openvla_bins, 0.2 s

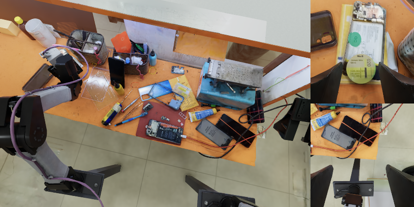R 372 63 447, 8 -24 97, 99 15 -4, 87. L -429 -168 816, -61 -54 58, 75 -64 18, 57. Camera 774, 0 -29 -96

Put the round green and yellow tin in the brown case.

128 128 128 128 128 128 255 128 131 134 125 128 128 165
